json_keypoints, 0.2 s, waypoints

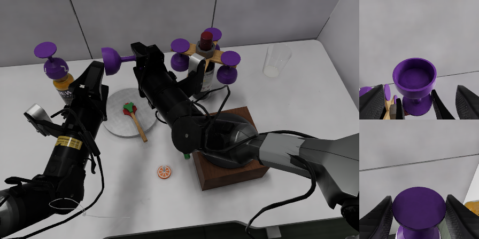R 417 43 277, 91 41 -10, -14 7 -99, 49. L 364 119 285, 95 -30 6, -10 -12 99, 69. Camera 17 1 694, 51 -5 -86, -10 -99 0
{"right": {"points": [307.8, -6.1, 288.6, 421.5, 40.5, 310.8, 411.9, 45.0, 242.3]}, "left": {"points": [249.4, 154.7, 277.4, 359.2, 114.0, 329.2, 368.5, 124.7, 241.0]}}

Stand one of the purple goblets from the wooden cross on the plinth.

{"right": {"points": [307.6, -6.1, 288.9, 420.7, 41.0, 305.3, 412.3, 44.3, 246.9]}, "left": {"points": [265.7, 151.5, 276.5, 375.3, 110.6, 328.8, 384.5, 120.7, 239.7]}}
